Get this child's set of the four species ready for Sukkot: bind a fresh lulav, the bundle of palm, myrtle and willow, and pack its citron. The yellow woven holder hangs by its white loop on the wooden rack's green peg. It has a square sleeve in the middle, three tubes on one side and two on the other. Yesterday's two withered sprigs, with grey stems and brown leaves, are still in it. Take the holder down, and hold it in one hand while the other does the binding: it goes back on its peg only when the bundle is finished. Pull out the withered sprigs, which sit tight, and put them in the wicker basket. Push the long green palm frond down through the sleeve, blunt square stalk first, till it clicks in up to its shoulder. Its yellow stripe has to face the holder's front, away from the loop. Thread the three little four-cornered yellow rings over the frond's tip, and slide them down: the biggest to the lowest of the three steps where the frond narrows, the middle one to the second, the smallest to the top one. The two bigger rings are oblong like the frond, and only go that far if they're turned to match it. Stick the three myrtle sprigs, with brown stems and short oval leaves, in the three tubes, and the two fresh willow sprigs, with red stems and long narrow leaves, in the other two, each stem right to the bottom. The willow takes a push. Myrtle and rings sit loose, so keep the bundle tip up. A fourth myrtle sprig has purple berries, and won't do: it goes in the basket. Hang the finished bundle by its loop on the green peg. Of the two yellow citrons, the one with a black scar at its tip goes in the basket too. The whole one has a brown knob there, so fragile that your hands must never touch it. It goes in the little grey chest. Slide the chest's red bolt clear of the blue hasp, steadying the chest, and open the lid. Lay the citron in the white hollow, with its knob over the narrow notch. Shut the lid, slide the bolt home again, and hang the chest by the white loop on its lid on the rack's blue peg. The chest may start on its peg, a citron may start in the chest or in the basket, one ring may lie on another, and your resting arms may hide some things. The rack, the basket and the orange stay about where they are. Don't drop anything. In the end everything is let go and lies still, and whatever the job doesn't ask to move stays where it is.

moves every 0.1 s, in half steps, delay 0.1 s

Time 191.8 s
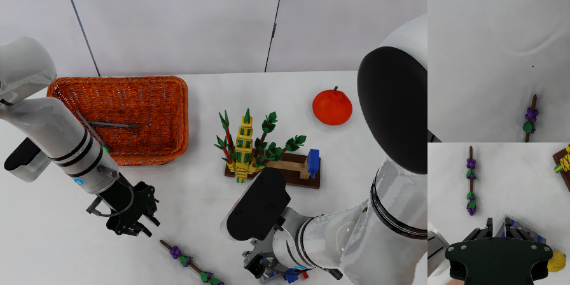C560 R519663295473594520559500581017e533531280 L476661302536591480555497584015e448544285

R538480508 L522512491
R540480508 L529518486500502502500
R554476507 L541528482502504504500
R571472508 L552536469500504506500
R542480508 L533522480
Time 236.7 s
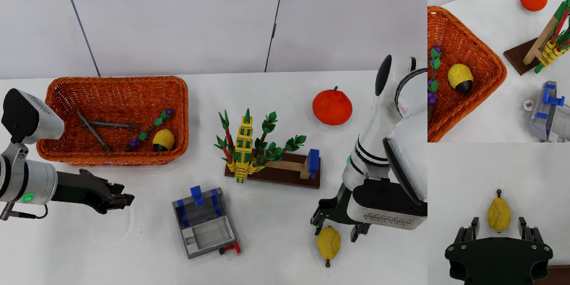C560 R555675306495597474402500518057e547561288 L464654315556580523567473430023e422606247

L497502482500506504500e479494491
L495502486502506504500
L497504486500508502500
L497504484500508502500
L497504484498506504500
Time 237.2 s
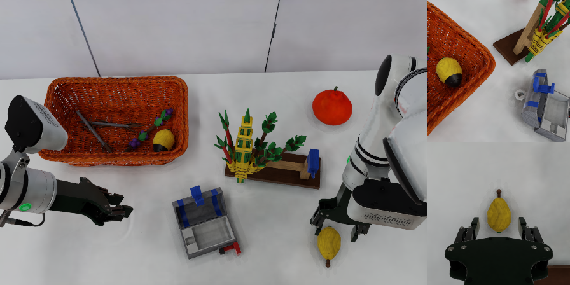C560 R555675306495597474402500518057e547561288 L464654310555581519562475426023e420606246

L499502484498506504500
L497502490
L498502496
L498502496e490496497
Le490496497
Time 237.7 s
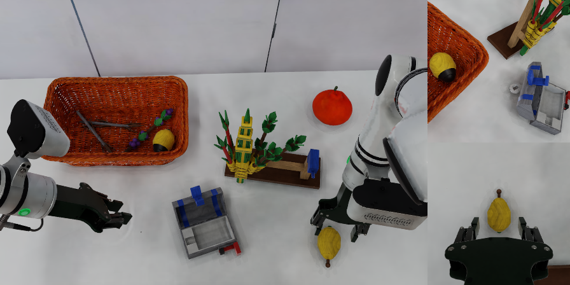C560 R555675306495597474402500518057e547561288 L464655308554583516560476424023e419606246

L496498500
hold
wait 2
R500506498
R498512498
R498512498
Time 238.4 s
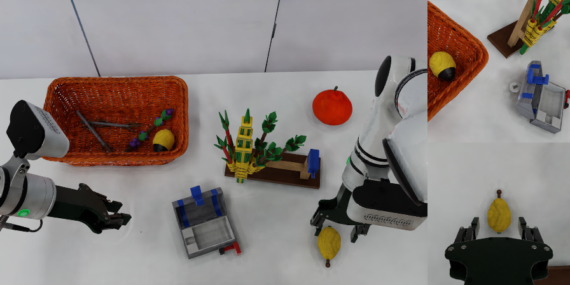C560 R555675306495596474402500518057e547562288 L464655307554583516560476424023e418605245

R500512500
R500514500
R500512498
R500512498
R500512500
